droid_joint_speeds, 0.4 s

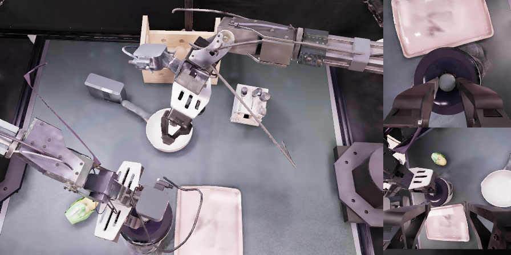R joints -14 11 -5 28 65 -4, 27 20 232, -34 43 -83, 87 -19 -45, 53. L joints -15 4 31 0 32 -3, -103 75 90, -10 -36 -93, -97 26 0, 25. Camera -248 -18 823, 43 0 -90, 3 -100 2

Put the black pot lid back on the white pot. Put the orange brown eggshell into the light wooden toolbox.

[0.00, 0.00, 0.00, 0.02, 0.00, -0.02, 0.00, 0.00, 0.00, 0.00, 0.00, 0.00, 0.00, 0.75]
